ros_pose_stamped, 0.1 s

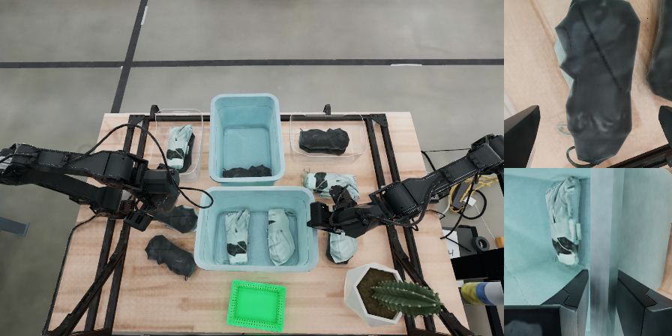R -88 -149 174, 3 68 -73, -2 -73 -68, 16. L -19 281 142, -5 -11 -99, -92 40 0, 80. Camera -260 7 934, 41 1 -91, 0 -100 -1
right_pose: {position: {x: -0.0875, y: -0.1487, z: 0.1739}, orientation: {x: -0.930, y: 0.013, z: -0.011, w: 0.368}}
right_gripper: {position: 0.0157}
left_pose: {position: {x: -0.0188, y: 0.2813, z: 0.1424}, orientation: {x: 0.546, y: -0.836, z: 0.035, w: 0.051}}
left_gripper: {position: 0.0799}

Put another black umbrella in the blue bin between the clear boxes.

right_pose: {position: {x: -0.0875, y: -0.1488, z: 0.1739}, orientation: {x: -0.930, y: 0.012, z: -0.011, w: 0.368}}
right_gripper: {position: 0.0000}
left_pose: {position: {x: -0.0196, y: 0.2812, z: 0.1370}, orientation: {x: 0.546, y: -0.835, z: 0.034, w: 0.050}}
left_gripper: {position: 0.0804}
